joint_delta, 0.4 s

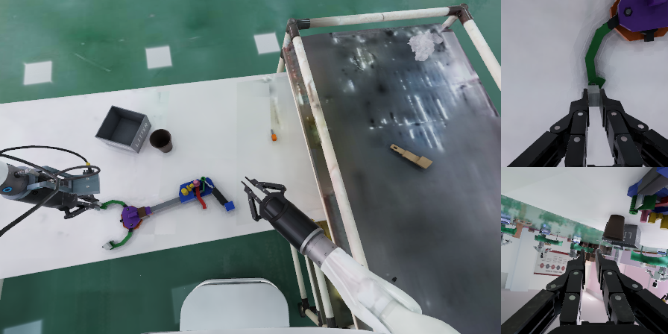R joints 12 -60 -36 82 0 -16 86, 316 -27 142, 68 57 -45, -71 68 -21, 11. L joints -69 38 59 -51 96 61 -2, 275 432 46, -1 -11 -99, -97 -22 3, 12. Camera 138 0 809, 32 -6 -95, -2 -100 5

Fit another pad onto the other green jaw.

R500500500500500500500499 L502509499516499494511488
